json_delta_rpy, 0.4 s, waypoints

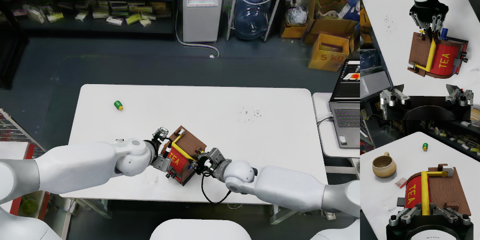R 474 -15 191, 46 54 -71, 76 -65 -1, 15. L 481 84 312, 50 -19 -85, -76 38 -53, 88. Camera 48 -13 1338, 46 3 -89, 3 -100 -2

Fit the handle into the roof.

{"right": {"position": {"x": 4.5, "y": 4.6, "z": -1.0}, "rotation": {"roll": 0.3, "pitch": -0.5, "yaw": 0.1}, "grip": 0.00}, "left": {"position": {"x": 0.0, "y": -0.1, "z": 0.1}, "rotation": {"roll": 0.0, "pitch": 0.0, "yaw": 0.1}}}
